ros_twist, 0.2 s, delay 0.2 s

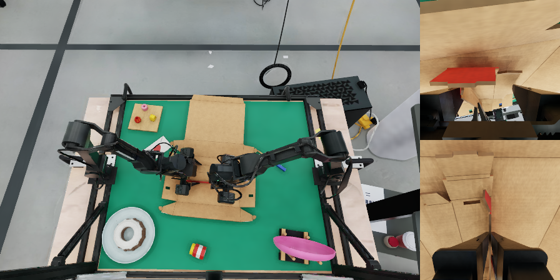R -41 -23 33, 2 37 -93, -100 8 1, 2. L 0 69 21, 6 -72 -69, 98 -9 18, 73. Camera -284 9 1012, 40 1 -91, 1 -100 -1

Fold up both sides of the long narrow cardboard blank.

right_twist: {linear: {x: 0.000, y: 0.000, z: 0.000}, angular: {x: 0.00, y: 0.00, z: 0.00}}
right_gripper: {position: 0.000}
left_twist: {linear: {x: 0.001, y: -0.002, z: 0.006}, angular: {x: -0.01, y: 0.01, z: 0.00}}
left_gripper: {position: 0.062}
